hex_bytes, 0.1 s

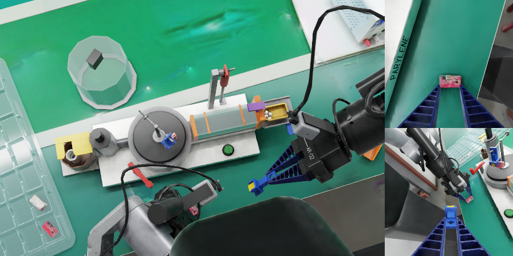R 152 910 115, -81 43 -39, -12 54 84, 19. L -9 1105 62, 32 93 20, 54 0 -84, 35. Camera 1119, 0 97 23, 100 0 0

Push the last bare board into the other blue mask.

800800800800800800FFF8248047987FB7F6803FFF
